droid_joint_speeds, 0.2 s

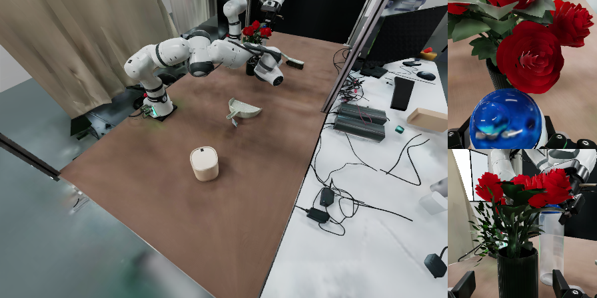R joints 12 70 40 -65 52 102 -120, 430 111 220, -66 75 1, 75 66 0, 88. L joints -10 -26 11 -158 -45 117 125, 328 374 250, -11 -70 -71, -99 15 0, 76. Camera 887 -1142 830, -33 51 -79, 86 51 -3

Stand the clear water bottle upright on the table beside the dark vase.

[0.00, 0.00, 0.00, 0.00, 0.00, 0.00, 0.00, 0.00, -0.01, 0.18, 0.01, -0.04, -0.11, 0.13, 0.20, 0.60]
